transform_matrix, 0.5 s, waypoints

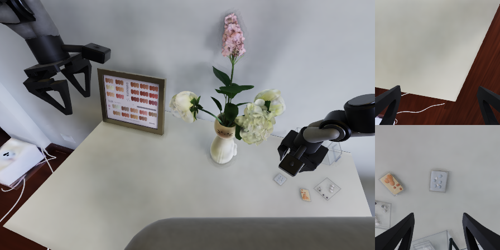R 375 -257 86, 1 -1 -100, 71 70 0, 55. L 399 312 313, -21 -15 -97, -98 -2 22, 86. Base. Camera 65 61 575, 70 0 -72, 0 -100 0
right matrix: -0.701 0.713 0.005 0.375 0.713 0.701 -0.007 -0.257 -0.009 -0.001 -1.000 0.086; gripper: 0.055
left matrix: 0.051 -0.976 -0.213 0.399 -0.989 -0.019 -0.150 0.312 0.142 0.218 -0.966 0.313; gripper: 0.086
base: 0.000 0.000 0.000

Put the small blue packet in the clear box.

right matrix: -0.660 0.751 -0.011 0.362 0.752 0.660 -0.006 -0.247 0.002 -0.012 -1.000 0.055; gripper: 0.053
left matrix: 0.050 -0.976 -0.213 0.399 -0.989 -0.018 -0.150 0.312 0.142 0.218 -0.966 0.313
